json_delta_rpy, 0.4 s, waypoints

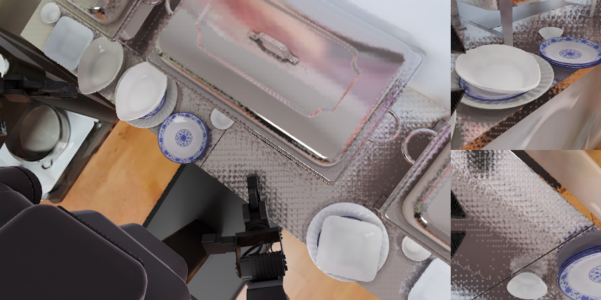R 233 -71 72, 46 48 -74, 52 53 67, 13. L 143 478 130, 53 -65 -54, -37 40 -84, 37. Camera 299 -114 862, -6 18 -98, 57 -80 -18

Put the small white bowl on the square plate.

{"right": {"position": {"x": 50.4, "y": 128.1, "z": -6.8}, "rotation": {"roll": -1.3, "pitch": 0.9, "yaw": 4.2}, "grip": 0.13}, "left": {"position": {"x": 0.2, "y": -0.1, "z": 0.1}, "grip": 0.35}}
